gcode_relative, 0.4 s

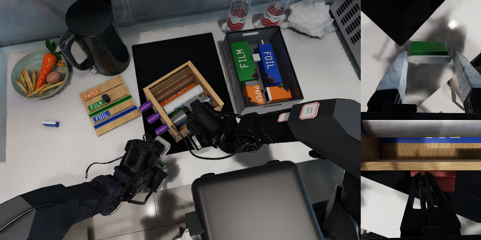R 317 -60 82, 42 16 -89, 35 -94 -1, 0. L 249 91 67, 25 -31 -92, -75 -66 2, 46. Camera 162 40 743, 29 -7 -96, -24 -97 0

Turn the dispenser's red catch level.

T1 G91 G1 X-12.0 Y-8.4 Z20.6 A-0.7 B0.5 C0.4 S41.1
T2 G91 G1 X-9.4 Y-41.2 Z-3.5 A-6.7 B-5.8 C-0.9 S0.8
